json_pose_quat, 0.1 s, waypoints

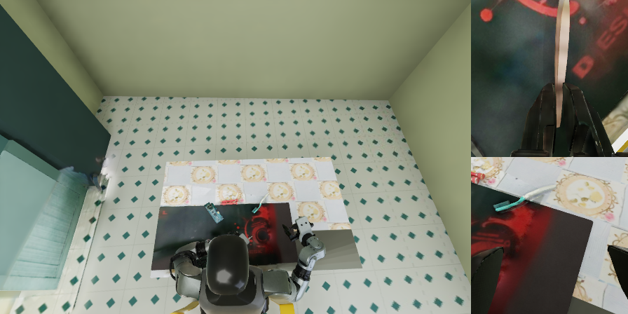R 238 -271 147, 73 33 -59, 40 -92 -3, 82. L 139 -19 48, 25 -30 -92, -77 -63 0, 6. Camera 3 -8 1156, 50 0 -87, 0 -100 0
{"right": {"position": [0.238, -0.271, 0.147], "rotation": [0.103, -0.875, -0.175, -0.440], "gripper": 0.082}, "left": {"position": [0.139, -0.019, 0.048], "rotation": [0.085, 0.886, -0.419, 0.180], "gripper": 0.006}}

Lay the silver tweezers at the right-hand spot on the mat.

{"left": {"position": [0.128, -0.039, 0.047], "rotation": [0.088, 0.871, -0.452, 0.172], "gripper": 0.000}}
